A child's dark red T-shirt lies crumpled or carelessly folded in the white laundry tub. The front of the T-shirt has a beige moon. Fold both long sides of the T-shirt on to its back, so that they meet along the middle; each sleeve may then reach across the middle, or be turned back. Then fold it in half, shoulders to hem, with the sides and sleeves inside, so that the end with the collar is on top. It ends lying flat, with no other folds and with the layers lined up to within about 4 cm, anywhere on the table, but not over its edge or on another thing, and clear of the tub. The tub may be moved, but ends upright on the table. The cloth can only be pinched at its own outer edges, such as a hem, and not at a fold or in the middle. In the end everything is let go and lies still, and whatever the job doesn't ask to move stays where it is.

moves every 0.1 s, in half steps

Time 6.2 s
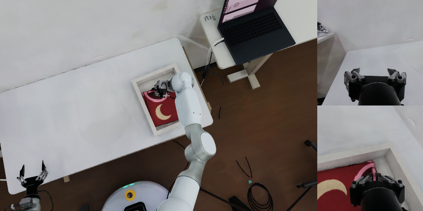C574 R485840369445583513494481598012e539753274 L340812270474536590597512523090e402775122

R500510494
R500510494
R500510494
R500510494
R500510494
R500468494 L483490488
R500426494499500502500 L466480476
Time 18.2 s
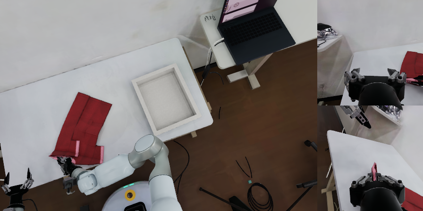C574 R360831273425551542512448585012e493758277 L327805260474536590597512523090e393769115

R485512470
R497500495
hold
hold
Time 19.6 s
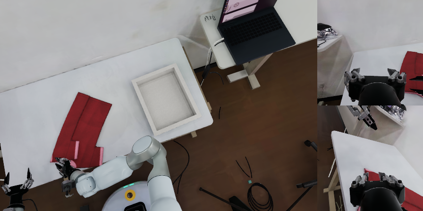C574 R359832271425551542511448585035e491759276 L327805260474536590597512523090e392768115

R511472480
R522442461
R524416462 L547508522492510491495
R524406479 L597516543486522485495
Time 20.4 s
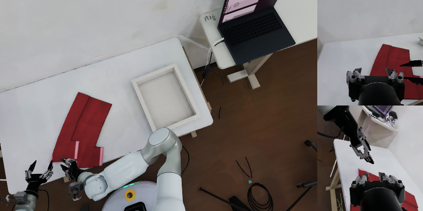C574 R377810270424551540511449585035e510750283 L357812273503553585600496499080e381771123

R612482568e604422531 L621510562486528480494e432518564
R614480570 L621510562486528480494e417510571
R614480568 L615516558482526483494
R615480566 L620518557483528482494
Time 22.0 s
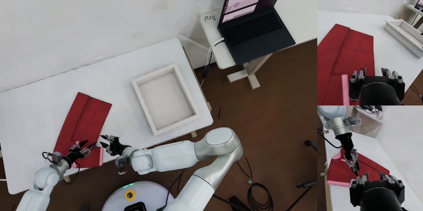C574 R424802296425551542511448585035e559721276 L405834297545564563589467469051e347769164

L501496503500500500494
L501496503500500500494
L501498503500500500494
L500498500500500500494
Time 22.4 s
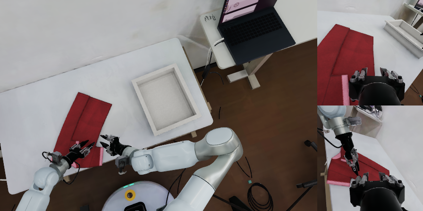C574 R425802296425551542511448584035e559721276 L405834297545564562589467469043e347769164

L500500500500500500495
hold
hold
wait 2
L505504504
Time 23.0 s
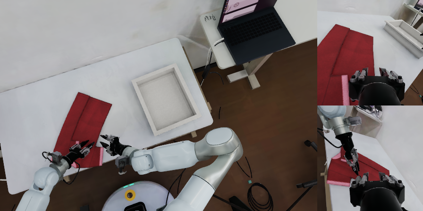C574 R425802296425551542511448584035e559721276 L405834297545564563589467469039e347769164

L509506505
L513508506e488490517
L510510508e482486521
L506510506
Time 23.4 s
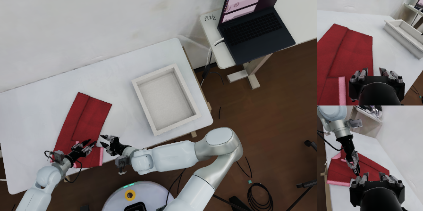C574 R425802296425551542511448584035e559721276 L408835299545564563589467469039e346768167

L505508504
L509506505
L510506508e487488519
L512508508e484486522
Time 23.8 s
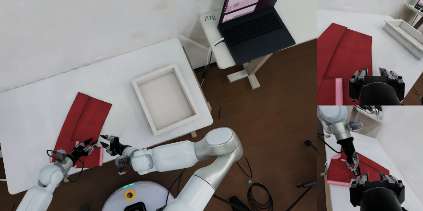C574 R425802296425551542511448584035e559721276 L410836300545563563589467469039e345768169

L506510506
L509512505
L509508505
L507508504e489490515
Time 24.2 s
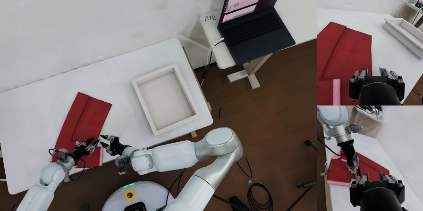C574 R425802296425551542511448584035e559721276 L411838301545564562589467469039e345767172

L503512505e486486516
L499516502
L500512500
L502512501
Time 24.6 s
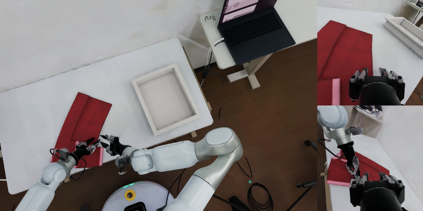C574 R425802296425551542511448584035e559721276 L411840302545564562589467469039e343766174

L502512501
L503514499e492492510
L501516498e490490511
L495520496
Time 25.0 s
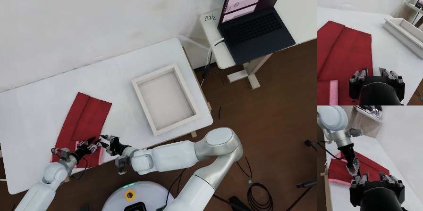C574 R425802296425551542511448584035e559721276 L412841303546563563589467469039e343766176

L500500500500500500500
L500500500
hold
hold
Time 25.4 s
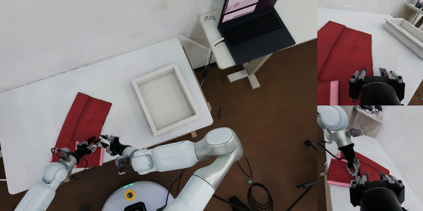C574 R425802296425551542511448584035e559721276 L412841303546562563589467469039e343765176

L499506497500500500461
L499510497500500500461
L501506498500500500472
L503502499500500500488
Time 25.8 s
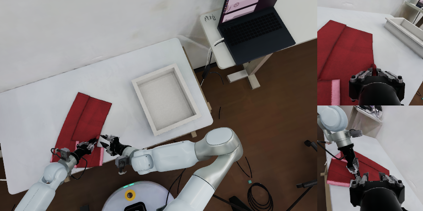C574 R425802296425551542511448584035e559721276 L411842303545563563589467469012e343765176

L504500499500500500488
L504500499500500500488
L504500499
hold
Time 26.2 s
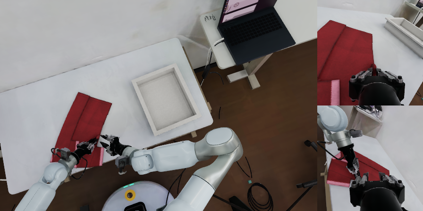C574 R425802296425551542511448584035e559721276 L412842303545563563589467469012e343765176

L510472491498502499507
L515442482
L503406492499500496500
L489392502498500493500
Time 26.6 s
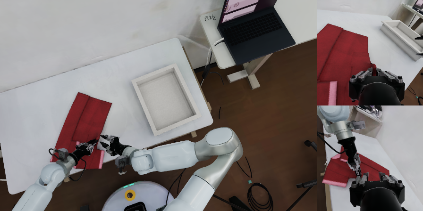C574 R425802296425551542511448584035e559721276 L413831300547564561588464469012e340762174

L461394516496500482500e456448504
L442400529495500471500e452440511
L417446533486498459500
L415482532481496445500
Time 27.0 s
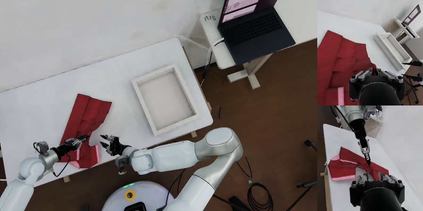C574 R425802296425551542511448584035e559721276 L407814303562555556577444470012e333754176

L404522535478492440500
L408542534476492439500e513504574
L418554529478492446500e520506589
L421560526481494456500
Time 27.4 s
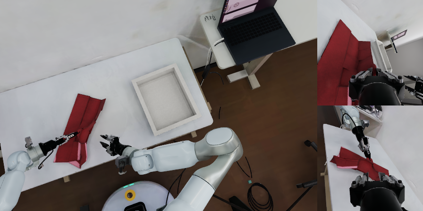C574 R425802296425551542511448584035e559721276 L393818308580531551545412483012e336755188

R471510480482508509500 L438554521486494468500
R441522457467516516500 L446550522490494480500
R419528439460518518500 L464528513494496492523
R418528436458518519500 L480514510496496501523e499486523
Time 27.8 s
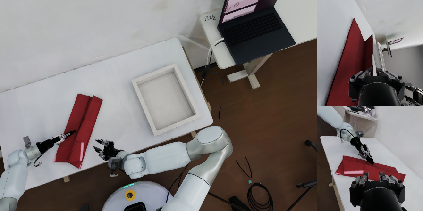C574 R415806289425553540527469591035e551730279 L385827311584519551528404490024e344759203

R418526436458516519500e445586500 L457488515499498502518e492474529
R421528440458518519500e448590491 L430478519501500503505
R421528440458520519500 L415454520502496507500
R422530438458518519500 L425442509501494511500
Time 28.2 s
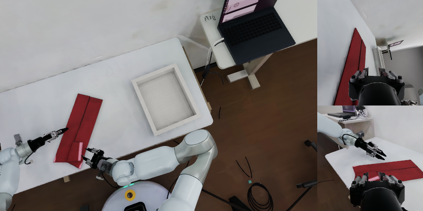C574 R400811279423553535542501591035e541746277 L373821313582521553530405491035e341753205

R420530437458518519496 L434440476507490522500
R419536441458520518500 L448458449510488533500
R421552448463516515500e441588457 L459460433510486533500
R425568453470512515500e446586448 L469460437511486531500
